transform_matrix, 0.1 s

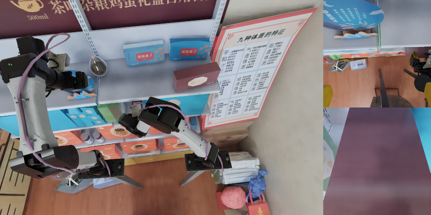R 318 85 183, 82 2 -57, 5 -100 4, 56. L 274 298 556, 44 0 -90, 4 -100 2, 94. Camera -141 -37 1093, 47 -2 -88, -7 -100 -2
right matrix: 0.566 0.053 0.823 0.318 0.061 -0.998 0.021 0.085 0.822 0.038 -0.568 0.183; gripper: 0.056
left matrix: 0.895 0.036 0.445 0.274 0.040 -0.999 0.000 0.298 0.444 0.018 -0.896 0.556; gripper: 0.094

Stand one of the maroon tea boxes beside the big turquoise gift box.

right matrix: 0.572 0.062 0.818 0.324 0.035 -0.998 0.050 0.091 0.819 0.000 -0.573 0.182; gripper: 0.014
left matrix: 0.895 0.036 0.445 0.274 0.040 -0.999 0.000 0.298 0.445 0.018 -0.895 0.556
